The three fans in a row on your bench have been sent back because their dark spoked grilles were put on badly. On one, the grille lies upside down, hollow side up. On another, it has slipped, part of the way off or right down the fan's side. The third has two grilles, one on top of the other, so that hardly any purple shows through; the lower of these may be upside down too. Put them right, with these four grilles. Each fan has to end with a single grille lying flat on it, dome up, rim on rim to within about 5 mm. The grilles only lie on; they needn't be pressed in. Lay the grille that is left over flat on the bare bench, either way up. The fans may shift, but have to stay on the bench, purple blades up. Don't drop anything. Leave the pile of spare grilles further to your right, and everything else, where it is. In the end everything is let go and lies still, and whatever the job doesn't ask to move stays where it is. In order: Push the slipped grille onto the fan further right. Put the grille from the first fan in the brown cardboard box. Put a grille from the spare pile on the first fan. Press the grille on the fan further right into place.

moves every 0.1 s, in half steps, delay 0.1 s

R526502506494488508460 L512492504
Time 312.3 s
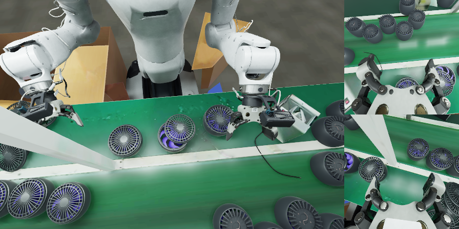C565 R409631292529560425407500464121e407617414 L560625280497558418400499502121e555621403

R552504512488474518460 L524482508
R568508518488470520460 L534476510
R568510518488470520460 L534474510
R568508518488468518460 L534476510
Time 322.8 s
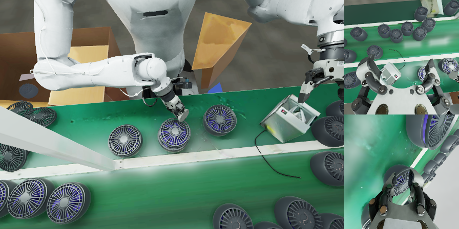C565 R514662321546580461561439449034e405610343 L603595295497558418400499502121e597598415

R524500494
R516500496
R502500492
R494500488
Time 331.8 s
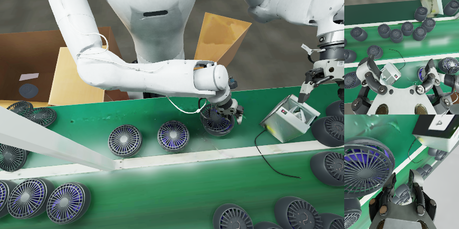C565 R564651314561576478572435476034e447591326 L603595295497558418400499502121e597598415

R442496528496502486500e422512488
R436492528492502484500
R440496530496502484500
R438498528496502484500
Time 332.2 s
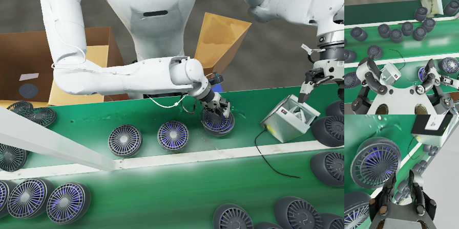C565 R553649320569567474564426478034e431595325 L603595295497558418400499502121e597598415

R440496528494504482500
R442498528496504486500
R464502520500502492500
R470500514498500494500
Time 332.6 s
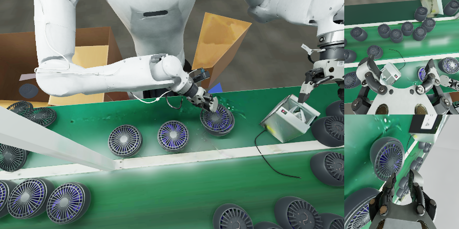C565 R543648324575559470555419479034e419597327 L603595295497558418400499502121e597598415

R472498514496500492500
R470500514498502492500
R474502512
R480500510500502496500
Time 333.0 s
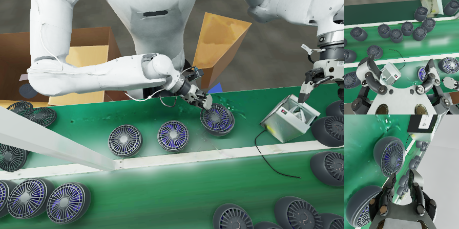C565 R539647326578554469551416481034e413598328 L603595295497558418400499502121e597598415

R486498508
R486502508498500496500
R488500506
R488502508
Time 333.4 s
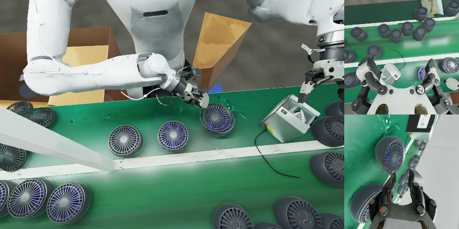C565 R536646328579551468548414481034e410598329 L603595295497558418400499502121e597598415

R490498506500500496500e486508512
R492500504e486508512
R494502502
hold
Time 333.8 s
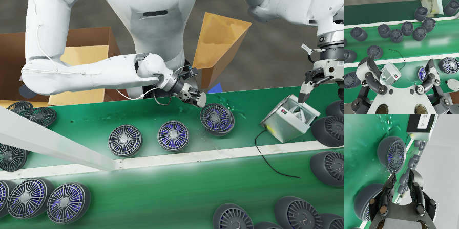C565 R534647329580550468547414482034e407599331 L603595295497558418400499502121e597598415

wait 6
R494508502494500488500
R490518502490502476500
R478540504490502476500
R480540506490500474500
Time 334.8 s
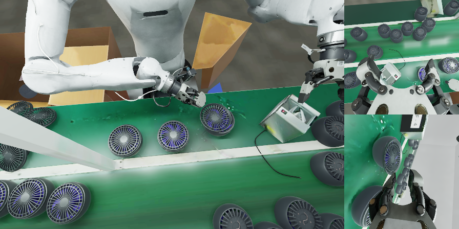C565 R533647328587534464531406487034e405602334 L603595295497558418400499502121e597598415

R480542506490500476500
R480542504490500476500
R486556504492500484500
R494572502496500494500
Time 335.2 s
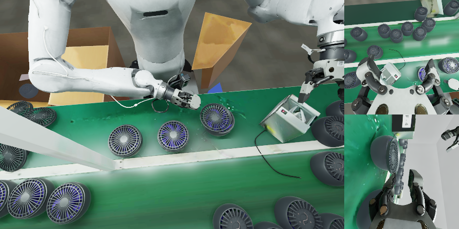C565 R530654329591514462514401495034e404606339 L603595295497558418400499502121e597598415

R510552500
R518532496
R534514490
R546508482
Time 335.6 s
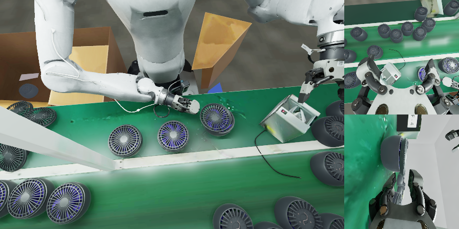C565 R533662328592514463513401495034e409610341 L603595295497558418400499502121e597598415

R540502484e532512506
R526502490e520510508
R510504496
R504502500
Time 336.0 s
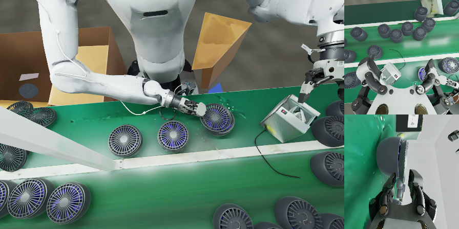C565 R539662326592513463513401495034e413611342 L603595295497558418400499502121e597598415

R502502500500500500467
R502502500500500500467
R502502500500500500480
R502500500500500500489
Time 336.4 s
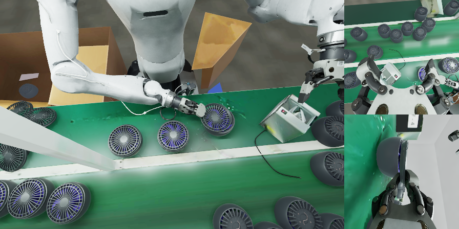C565 R539662326592513463512401495012e414611342 L603595295497558418400499502121e597598415

R500500500500500500489
R500500498500500500489
R500490498
R500476498
R500434498
R498398498
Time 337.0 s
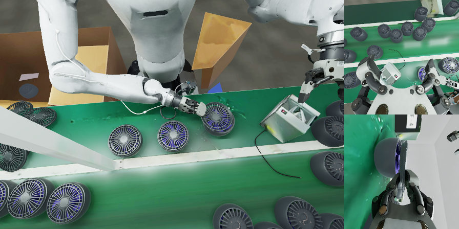C565 R539658326592514463513401495012e413610341 L603595295497558418400499502121e597598415

R500424496
R498472496
R496502498
hold
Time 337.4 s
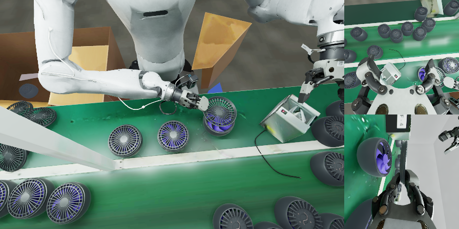C565 R539647325592513463512401495012e407606338 L603595295497558418400499502121e597598415

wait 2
R468468504
R438436510
R422426512500502502490
R418430510
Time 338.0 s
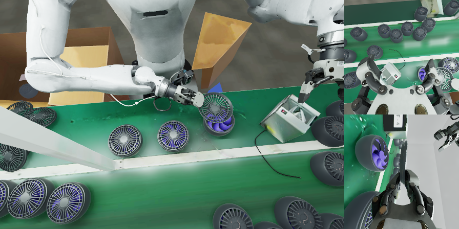C565 R531639327592514463513401495012e400603338 L603595295497558418400499502121e597598415

R422454512502502504490
R424478508504504508490
R434490508504504508490e438472532
R434498508504506508490e440474538
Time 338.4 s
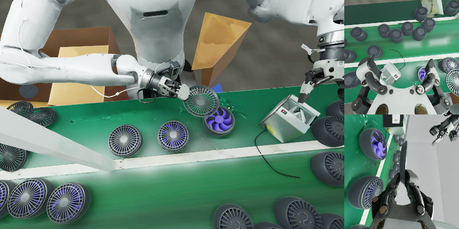C565 R515631330590519461517402493012e384594341 L603595295497558418400499502121e597598415

R428506510506506510490
R426512512508506512490
R426512512506506512490
R426512512506508512490
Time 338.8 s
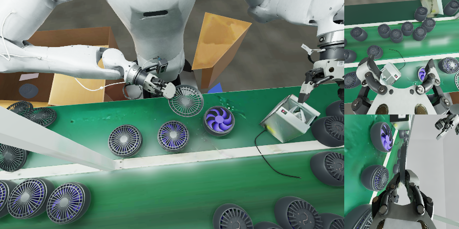C565 R503632331587526459523403488012e374588348 L603595295497558418400499502121e597598415

R426514510508508514490
R430524510508506514490
R434534510508508514490
R440536508506508514490
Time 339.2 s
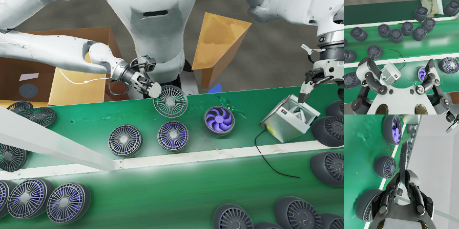C565 R489636334583536456531407482012e365580356 L603595295497558418400499502121e597598415

R448544510508506514490
R452554510508506514490
R452560510508508514490e490498524
R452560510508508516490e492500522
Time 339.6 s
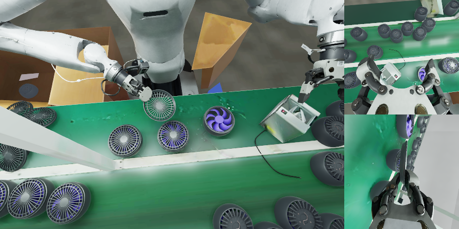C565 R478646335576547454540412476012e361576361 L603595295497558418400499502121e597598415

R452562510510508516490
R452560508508508514490
R472562504504504508490
R490564504
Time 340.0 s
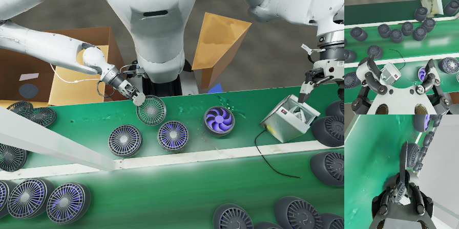C565 R469658336569555453546417469012e361578363 L603595295497558418400499502121e597598415

R500550504
R502534504
R502514502
R502504502
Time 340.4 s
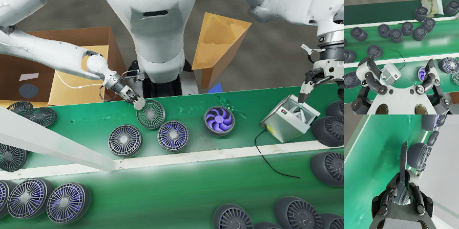C565 R469666336569556453547417469012e363581361 L603595295497558418400499502121e597598415

R498516504500500500534
R494530508500500500534
R490538510502500500527
R492540510502500500508
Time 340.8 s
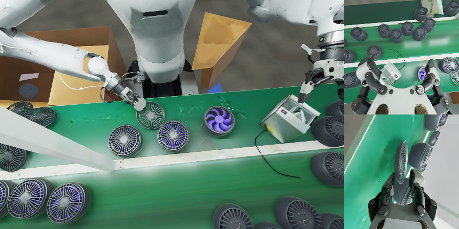C565 R468670337569556453546417469045e364583361 L603595295497558418400499502121e597598415

R496524506
R500510506e500508510
R480500518e488492522
R456500530
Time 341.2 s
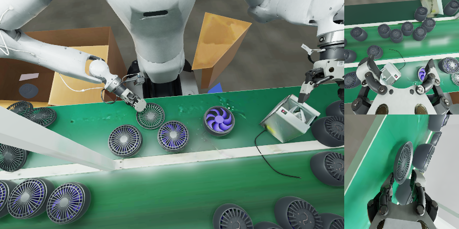C565 R467673338569556453546417469045e364584362 L603595295497558418400499502121e597598415

R458470528
R474440520
R486412508
R490400504
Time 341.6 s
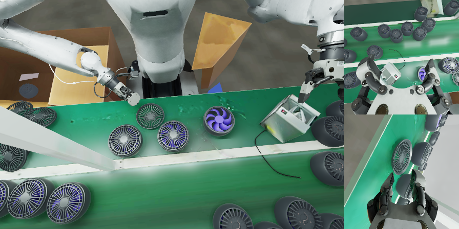C565 R461665343569556454547417469045e360576367 L603595295497558418400499502121e597598415

R494436500
R496478496
hold
hold
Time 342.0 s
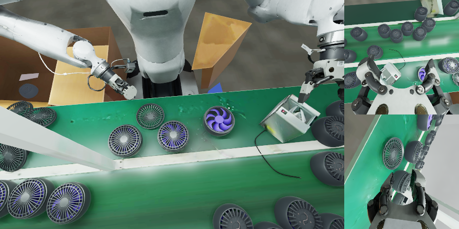C565 R460654343568556453546417469045e356567372 L603595295497558418400499502121e597598415

hold
R504488472504502506489
R506478446510506512489
R512464432506506510493
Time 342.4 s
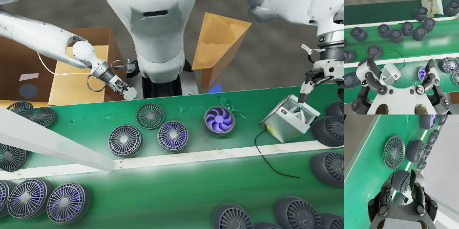C565 R460654340565561455549421465039e356567372 L603595295497558418400499502121e597598415

R512466430506504510500
R512470428508506512500
R516468428506506510500
R518470428506504510500
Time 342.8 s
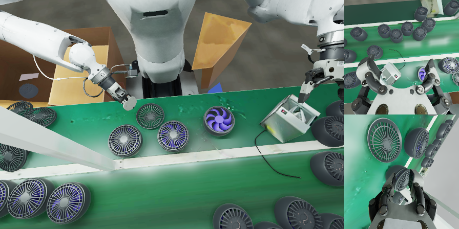C565 R461649326556571458555430455035e357567367 L603595295497558418400499502121e597598415

R516476424508504512500
R514478424506506512500
R514478424506506512500
R516480424508504512500
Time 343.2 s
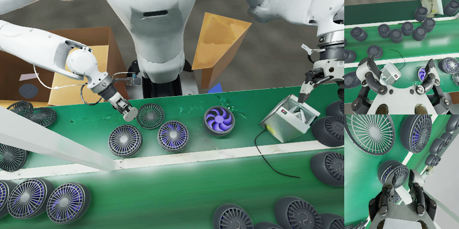C565 R463646314548579461559439448035e360570359 L603595295497558418400499502121e597598415

R516478422506504510500e532528448
R516482422508506512500e538528446
R514490426510508512500
R516490430506506510500
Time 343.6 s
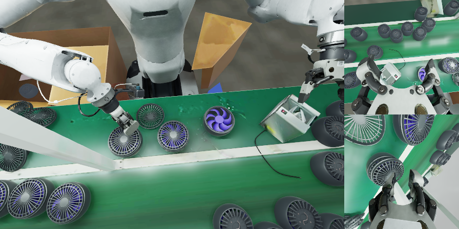C565 R465644300538586466563449441035e367575349 L603595295497558418400499502121e597598415

R512492454504502506500
R510496464504502506500
R506500466504504506500e524484462
R508498464504504506500e524478462
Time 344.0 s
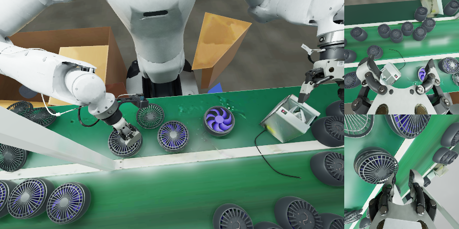C565 R467643290532590470563456436035e373576340 L603595295497558418400499502121e597598415

R504498470504502506500
R504498474
R502502482502502504500
R502502486e512476478
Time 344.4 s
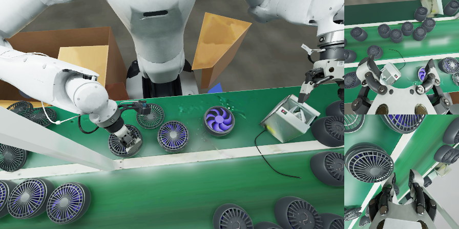C565 R467643285528592471564460434035e377573335 L603595295497558418400499502121e597598415

R504502488e512470478
R500500486500500504500
R500500486
R502500488502500504500
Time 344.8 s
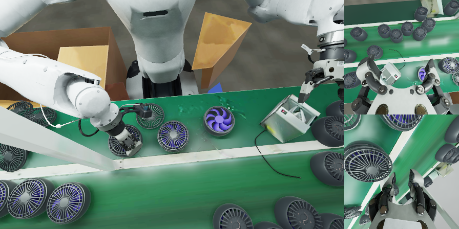C565 R468643283527592472564461434035e379569332 L603595295497558418400499502121e597598415

R500502494e508484488
R502502496e504484492
hold
hold
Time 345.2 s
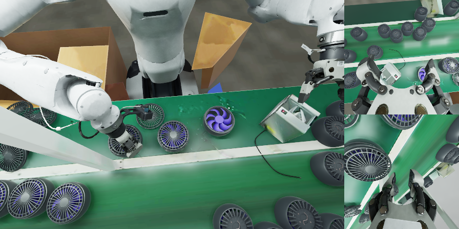C565 R468643282526593473565463434035e380568330 L603595295497558418400499502121e597598415

hold
hold
R504530494
R510558488500502498500
R508568492
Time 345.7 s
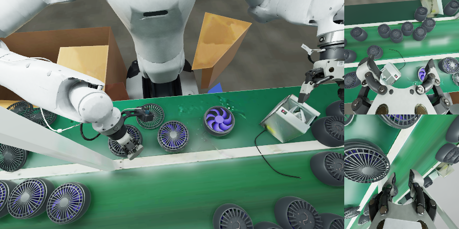C565 R468646281526592472564462434035e381569330 L603595295497558418400499502121e597598415

R506562498
R502556500e518510488
R494534510e506496494
R486512512
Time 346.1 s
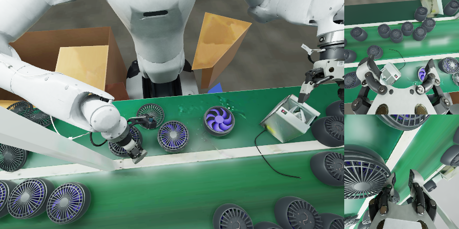C565 R469658280527592473564462433035e384572329 L603595295497558418400499502121e597598415

R472500528
R456500546
R446502556
R462504538
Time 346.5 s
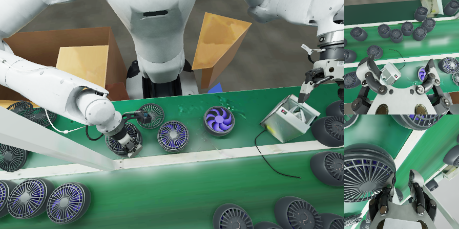C565 R463658288527592472564461434035e379571332 L603595295497558418400499502121e597598415

R480504518
R492506508
R490476510498500498500
R486446514494500496500
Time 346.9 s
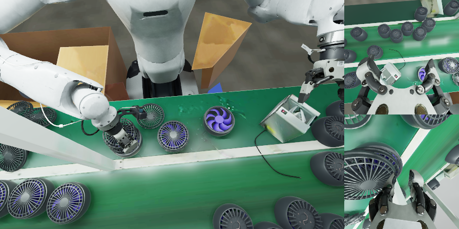C565 R460657290527592472564461434034e373569338 L603595295497558418400499502121e597598415

R470448528486502488500
R456468540478500480500
R444488558480500478500
R440494562480502478500
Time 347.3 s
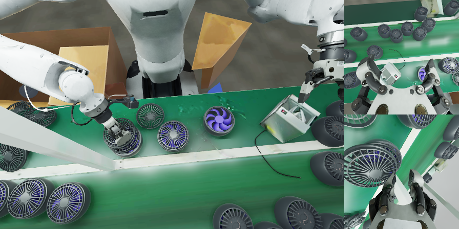C565 R455648295538584461559446440034e364566349 L603595295497558418400499502121e597598415

R458498540490504488500
R456500542490504490500
R458488546480500482500
R460502544492502488500
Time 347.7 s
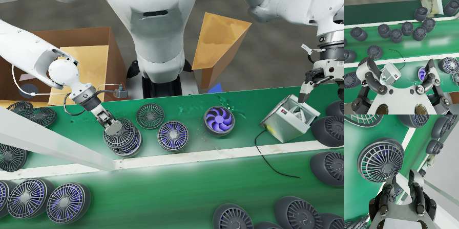C565 R447645305550570449550429451034e356561369 L603595295497558418400499502121e597598415

R460504536492504490500
R466492534484502486500
R460502542490502488500
R474502526496502494500
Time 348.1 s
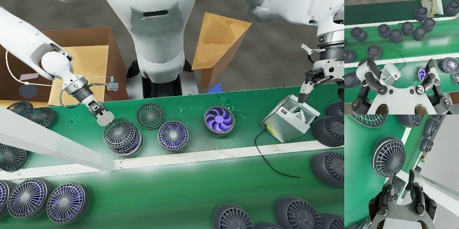C565 R441644311556560443542420457034e354557382 L603595295497558418400499502121e597598415

R476504518496502496500
R482496518492500494500
R478502520494502494500
R482502516496502496500
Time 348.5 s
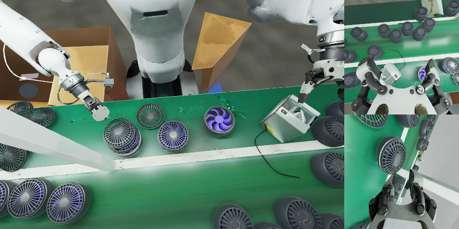C565 R437643314558555440538416461034e354554387 L603595295497558418400499502121e597598415

R486504514498500498500
R490500512496500496500
R488500510
R488502510498500498500
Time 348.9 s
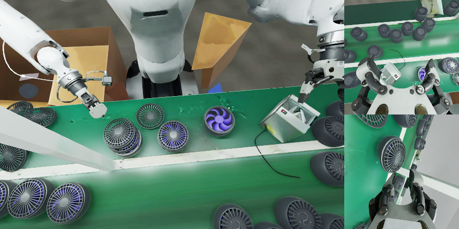C565 R435643317559552438536414463034e354552389 L603595295497558418400499502121e597598415

R490500510496500498500e500490496
R492502510e500492494
R496504506
hold
